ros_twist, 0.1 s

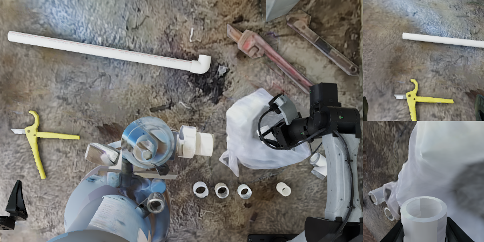R 372 -149 120, -23 57 -79, 36 -71 -61, 35. L 273 511 306, 84 0 -55, 1 -100 2, 98. Camera 497 129 1060, -10 -4 -99, 2 -100 4

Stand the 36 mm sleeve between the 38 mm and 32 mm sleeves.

right_twist: {linear: {x: -0.052, y: 0.011, z: 0.000}, angular: {x: -0.10, y: -0.28, z: -0.23}}
right_gripper: {position: 0.029}
left_twist: {linear: {x: 0.000, y: 0.000, z: 0.000}, angular: {x: 0.00, y: 0.00, z: 0.00}}
left_gripper: {position: 0.098}
